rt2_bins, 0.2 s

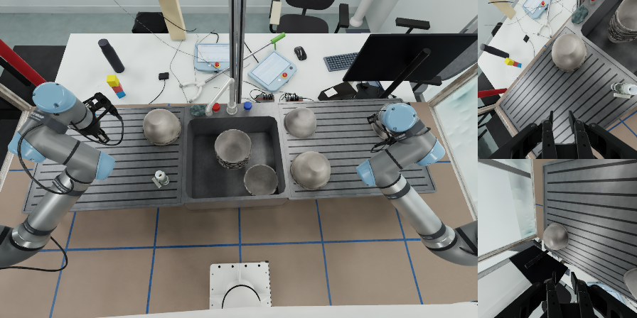R 657 -575 415, 52 -45 -73, -8 82 -56, 36. L 584 502 406, 18 15 -97, -68 -69 -23, 35. Camera 164 29 1186, 37 -3 -93, -3 -100 2

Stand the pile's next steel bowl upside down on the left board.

0 128 128 128 128 128 128 149 137 88 106 136 123 91 152
